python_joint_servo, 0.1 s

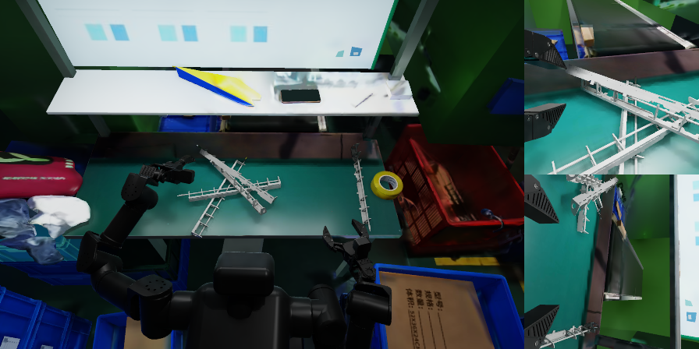R joints 33 -9 -55 -161 -37 54 34, 370 -340 176, 92 26 -29, 28 -96 2, 108. L joints -50 59 -36 -103 -17 15 -59, 619 269 155, 69 -28 -66, -66 12 -74, 51. Camera -148 -44 1255, 56 0 -83, 3 -100 2
right.servo_j([0.578, -0.157, -0.955, -2.809, -0.651, 0.950, 0.589])
right.gripper.move(0.108)
left.servo_j([-0.868, 1.038, -0.629, -1.792, -0.293, 0.255, -1.036])
left.gripper.move(0.051)

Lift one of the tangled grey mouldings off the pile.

left.servo_j([-1.065, 0.894, -0.761, -1.546, -0.456, 0.034, -1.118])
left.gripper.move(0.050)
